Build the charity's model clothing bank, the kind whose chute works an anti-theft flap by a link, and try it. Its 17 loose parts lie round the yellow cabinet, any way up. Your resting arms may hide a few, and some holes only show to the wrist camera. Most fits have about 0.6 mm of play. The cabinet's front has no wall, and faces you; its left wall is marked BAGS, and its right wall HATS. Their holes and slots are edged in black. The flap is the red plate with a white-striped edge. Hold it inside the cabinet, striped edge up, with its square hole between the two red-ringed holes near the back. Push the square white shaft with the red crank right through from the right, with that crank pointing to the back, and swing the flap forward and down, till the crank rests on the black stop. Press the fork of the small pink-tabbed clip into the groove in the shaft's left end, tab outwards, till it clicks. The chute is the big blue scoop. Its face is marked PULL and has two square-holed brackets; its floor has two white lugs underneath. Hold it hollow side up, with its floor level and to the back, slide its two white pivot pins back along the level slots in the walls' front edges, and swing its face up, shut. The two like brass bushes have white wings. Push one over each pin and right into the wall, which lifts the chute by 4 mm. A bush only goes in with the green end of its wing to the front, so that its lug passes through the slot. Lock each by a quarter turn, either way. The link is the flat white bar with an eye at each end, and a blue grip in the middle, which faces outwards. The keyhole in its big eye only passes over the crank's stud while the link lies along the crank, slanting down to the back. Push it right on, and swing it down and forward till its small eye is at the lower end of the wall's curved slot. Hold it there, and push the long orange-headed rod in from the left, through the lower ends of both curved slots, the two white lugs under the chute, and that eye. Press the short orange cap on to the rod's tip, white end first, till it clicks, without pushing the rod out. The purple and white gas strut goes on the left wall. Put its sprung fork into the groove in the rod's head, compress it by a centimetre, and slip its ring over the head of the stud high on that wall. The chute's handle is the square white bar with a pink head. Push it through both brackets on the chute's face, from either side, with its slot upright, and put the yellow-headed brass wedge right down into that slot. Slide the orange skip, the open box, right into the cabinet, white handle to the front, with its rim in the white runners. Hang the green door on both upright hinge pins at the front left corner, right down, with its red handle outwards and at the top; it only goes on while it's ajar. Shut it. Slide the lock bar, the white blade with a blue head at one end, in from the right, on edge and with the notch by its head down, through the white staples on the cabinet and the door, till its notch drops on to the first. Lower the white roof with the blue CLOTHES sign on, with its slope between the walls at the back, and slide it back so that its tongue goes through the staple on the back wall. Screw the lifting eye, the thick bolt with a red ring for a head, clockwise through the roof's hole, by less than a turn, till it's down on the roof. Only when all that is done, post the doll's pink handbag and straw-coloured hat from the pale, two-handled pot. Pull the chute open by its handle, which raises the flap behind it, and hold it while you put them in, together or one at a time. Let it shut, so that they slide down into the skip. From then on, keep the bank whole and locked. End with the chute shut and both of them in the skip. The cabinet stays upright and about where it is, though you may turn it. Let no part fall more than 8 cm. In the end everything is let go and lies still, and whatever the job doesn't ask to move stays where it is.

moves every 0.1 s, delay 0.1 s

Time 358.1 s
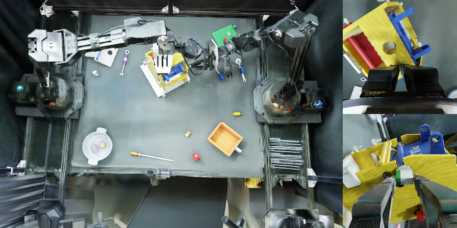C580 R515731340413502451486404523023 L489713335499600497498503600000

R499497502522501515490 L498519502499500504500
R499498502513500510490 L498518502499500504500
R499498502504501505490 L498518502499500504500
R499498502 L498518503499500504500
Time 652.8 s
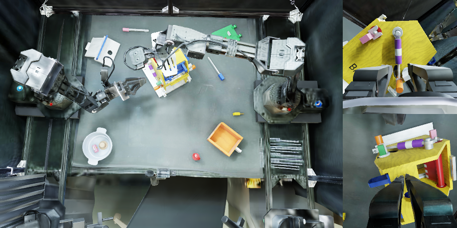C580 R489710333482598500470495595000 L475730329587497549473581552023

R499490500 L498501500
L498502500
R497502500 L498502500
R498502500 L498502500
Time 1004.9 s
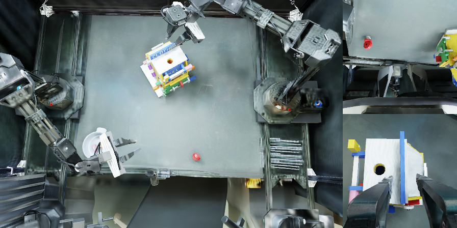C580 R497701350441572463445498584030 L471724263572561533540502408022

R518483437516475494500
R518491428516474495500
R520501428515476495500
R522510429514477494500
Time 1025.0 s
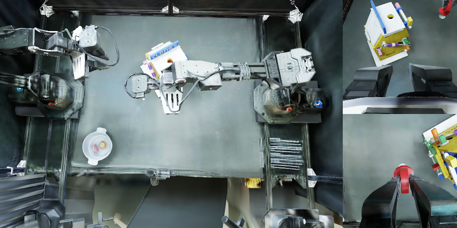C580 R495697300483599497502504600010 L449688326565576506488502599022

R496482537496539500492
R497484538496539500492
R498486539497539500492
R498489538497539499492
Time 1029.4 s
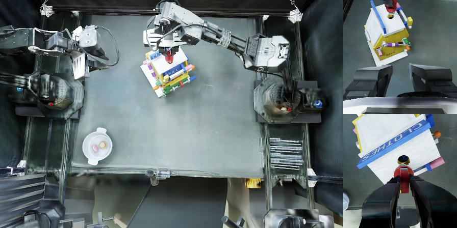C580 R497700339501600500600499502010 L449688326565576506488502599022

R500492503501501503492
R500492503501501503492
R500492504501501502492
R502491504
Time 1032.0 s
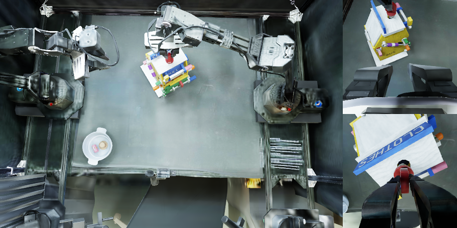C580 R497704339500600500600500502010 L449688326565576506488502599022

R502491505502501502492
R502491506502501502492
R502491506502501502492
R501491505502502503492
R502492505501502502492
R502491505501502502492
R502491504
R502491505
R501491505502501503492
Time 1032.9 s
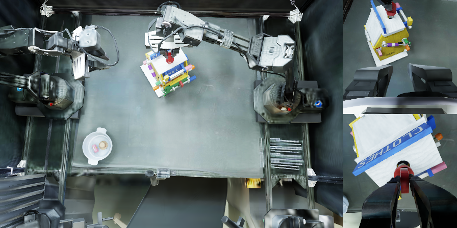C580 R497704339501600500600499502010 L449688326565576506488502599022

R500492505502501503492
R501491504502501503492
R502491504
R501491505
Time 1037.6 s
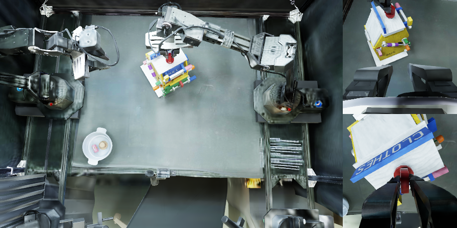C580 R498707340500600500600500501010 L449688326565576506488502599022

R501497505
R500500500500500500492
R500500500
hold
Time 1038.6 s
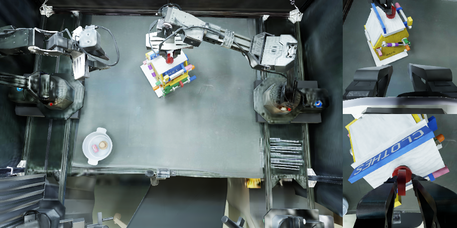C580 R498708339500600499600500501017 L449688326565576506488502599022

R500497503
R500497503
R499497503
R500496503
R500497503
R499497503
R500497503
R500498503
R499497503
R500497503
R500497503
R499497503
R500497503
R500496503
R500498503
R499497502
R500497503
R500498503
R499497503
R500497503
R500496503
R499497502
R500497503
R500497503
R499497503
R499497502
R500496503
R500492503502493502528
R499487501503485502528
R499488501503466502517
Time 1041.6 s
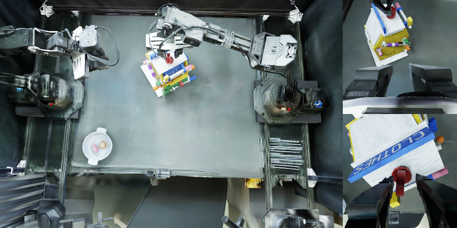C580 R498707340500600500600500506035 L449688326565576506488502599022

R498490500502451502500
R498494498501443502500
R497497498501442501500
R497497499501441501500
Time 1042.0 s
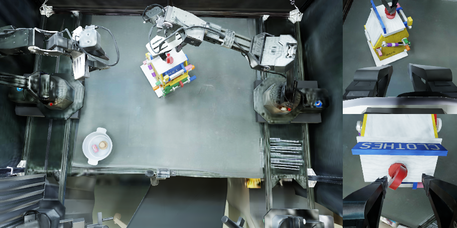C580 R498705340499600501578500563044 L449688326565576506488502599022

R496497499501441501500
R496496498501442501500
R497496498501442501500
R497498497500441501500
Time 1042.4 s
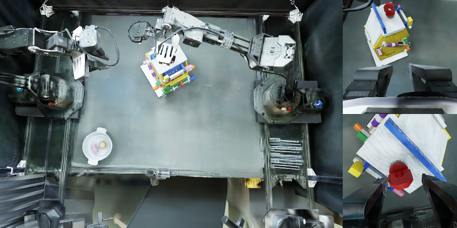C580 R498705341499600501513499599044 L449688326565576506488502599022

R497497497500441501500
R498497497500441501500
R498498499501442500500
R500496500501442500500
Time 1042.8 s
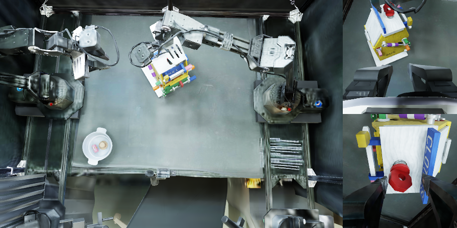C580 R497705339499600500440500580045 L449688326565576506488502599022

R501495501501442501500
R502496501500445501469
R502494501500449501469
R502496500500469501481
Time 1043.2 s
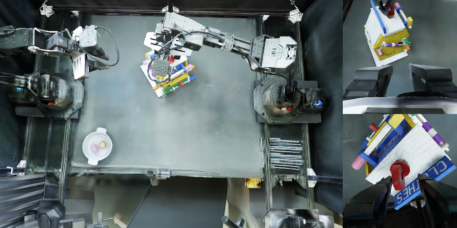C580 R497706339500600501402500518025 L449688326565576506488502599022

R502497499500488501500
R501499499
R501499500
R502499500
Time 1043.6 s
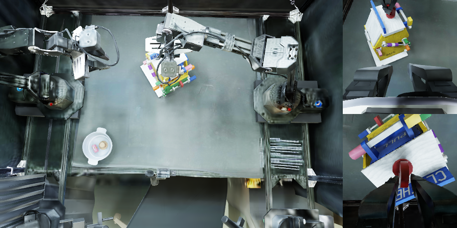C580 R497707339500600501400500500014 L449688326565576506488502599022

R501499500
R501497500
R502496500
R502495500
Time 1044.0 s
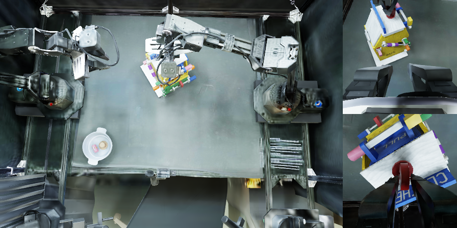C580 R497708339500600501400500500014 L449688326565576506488502599022

R501495500
R502495500
R501495500
R501494500
R502495501
R501494500
R502495500
R502495500
R501494500
R502494500
R502494500
R501496500
R502495501
R502495500
R501494500
R501494500
R501494500
R501494500
R501495500
R501494500
R501494501
R501494500
R502494499501500501500
R503495499502500500500
R502494498
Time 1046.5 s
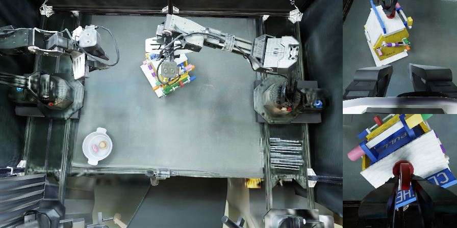C580 R497708340501600502400501500014 L449688326565576506488502599022

R502494496
R501495496
R501495496
R500494496
R501495496
R500495496
R500495496
R501495497
R501495497
R500495496
R501495496
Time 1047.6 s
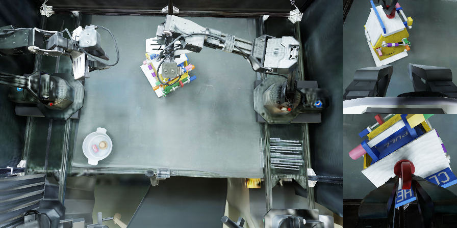C580 R497708340501600503400501500014 L449688326565576506488502599022

R501496498
R501497498
R501496498
R501497498
R501497498
R501496498
R501496498
R501497498
R501496498
R500496497
R500496498
R501497499
R501497498
R500496498501523502500
R501496498501546502500
R500497497500557502500
R498497498501560503500
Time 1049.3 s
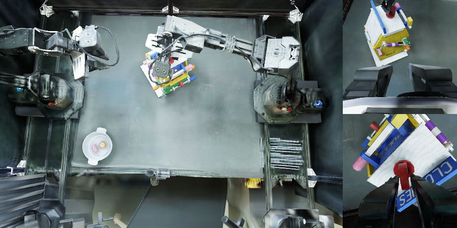C580 R498707339501600503407500536014 L449688326565576506488502599022

R497499498500560503500
R497499500500560503500
R497499500500560503500
R498499501500561503500
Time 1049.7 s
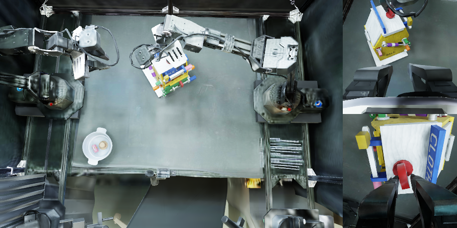C580 R498707339500600503460497592014 L449688326565576506488502599022

R498500502500561502500
R497499502500561502500
R498499503501562503500
R498499504501562503500
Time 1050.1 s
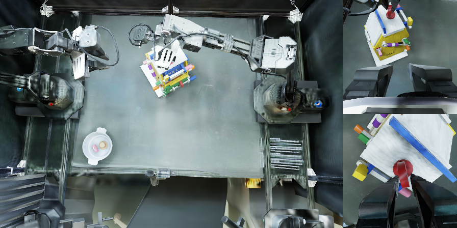C580 R498707338500600503538497593014 L449688326565576506488502599022

R498499504501561503500
R500499505501561502500
R501499504501562502500
R501499503500562503500
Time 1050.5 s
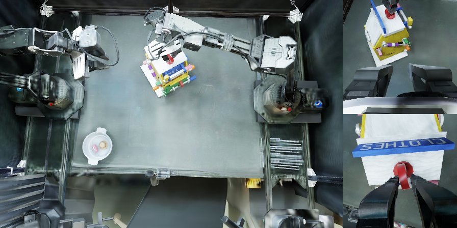C580 R497707338500600504593498538014 L449688326565576506488502599022

R501497504501561503500
R501495504501561503500
R502496503501561503500
R501497503501562503500
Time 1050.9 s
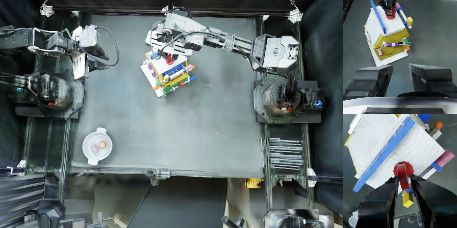C580 R497708338501600503591501460014 L449688326565576506488502599022

R502496503501561503500
R502497503501561502500
R502496503501561502500
R502497503501561502500
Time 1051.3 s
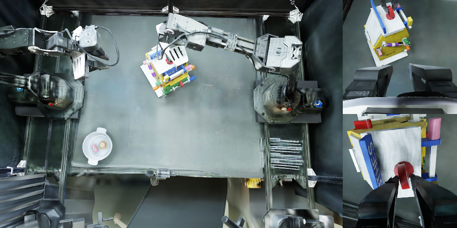C580 R498707338501600503534503406014 L449688326565576506488502599022

R502498502501538501500
R502498503501515501500
R500500500500500500500
R500500500500500500500
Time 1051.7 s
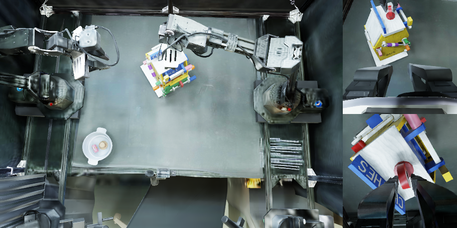C580 R498707338501600503493503400015 L449688326565576506488502599022

hold
hold
R501500501500500500530
R500500501500500500530
R501501500500500499518
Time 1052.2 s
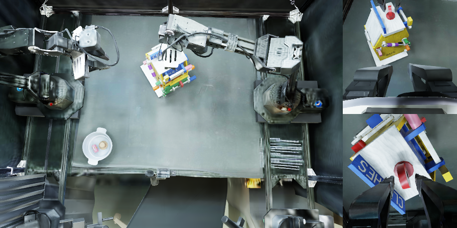C580 R498707338501600503493503400034 L449688326565576506488502599022

hold
hold
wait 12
R500500501500478500500
R499500501500455499500
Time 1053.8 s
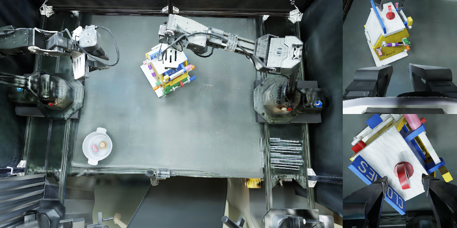C580 R498707338501600503498503400044 L449688326565576506488502599022

R499500501499443499500
R500500500499441499500
R500501502499441499500
R499500501499441499500
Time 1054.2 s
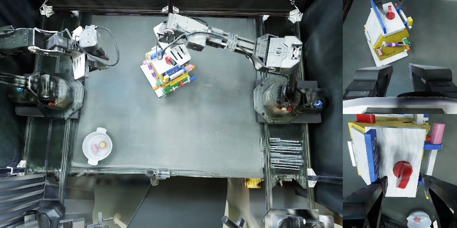C580 R498707338501600503564502423044 L449688326565576506488502599022

R499500500499441499500
R499499501499441499500
R499500501499440499500
R499500501500440499500
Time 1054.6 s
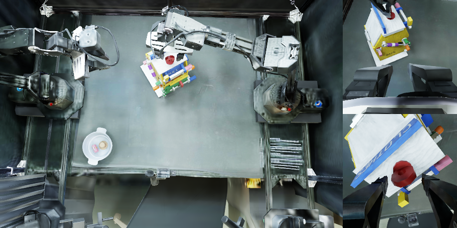C580 R498707338500600503600500490044 L449688326565576506488502599022

R499500501500441499500
R498500501500441499500
R498500501499440499500
R498499499499440499500
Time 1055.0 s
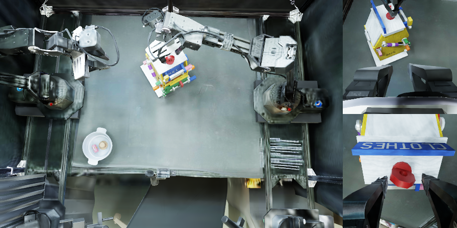C580 R498707339500600503578498563044 L449688326565576506488502599022

R498499498499440499500
R498499497499440499500
R497499498499462500500
R497500495500485501500
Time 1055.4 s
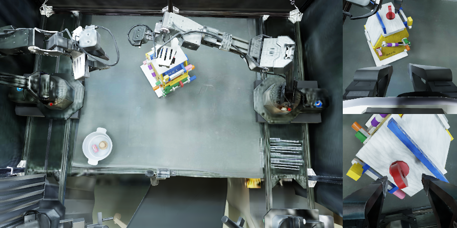C580 R498707340501600502515498599044 L449688326565576506488502599022

R498499496500496501500
R498500497
R498499496
R498500496
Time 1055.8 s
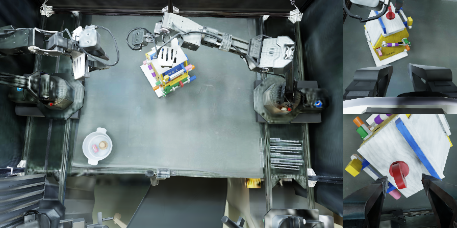C580 R498707340501600503508497600044 L449688326565576506488502599022

R499499496
R498499496
R498499495
R498499496
R498499496
R498499496
R498500495
R498499495
R498499496
R498500496
R498499496
R498499496
R498500496
R498499496
R498499496
R498500496
R498500495
R498500496
R498500497
R499500495500499501470
R500502495500499501470
R500501496500499501481
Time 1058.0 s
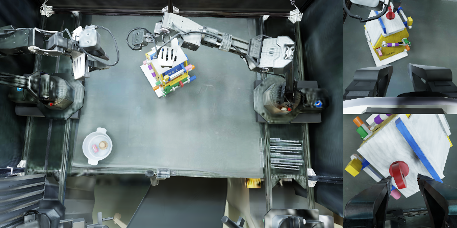C580 R497708340501600502508498600025 L449688326565576506488502599022

hold
R501498500
R501498500
R502498500
R501498500
hold
R502498499
R501497500
R501498500
R501498500
R502499500
R502499500
R501498500
R502498500
R502498500
R501498500
R501498500
R502498500
R502498500
R501498500
R501498500
R502498500
R501498500
R501498500
R501498500
R501498500
R501498500500522501500
R501498500501545502500
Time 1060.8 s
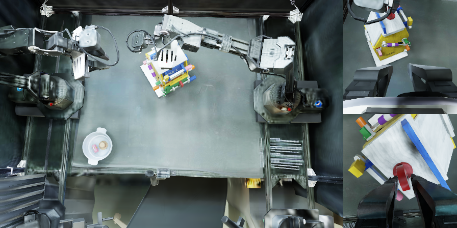C580 R497708339501600502511498599016 L449688326565576506488502599022

R500500500500500500500
R500500500500500500495
R500500500500503500500
R500500500500508500500
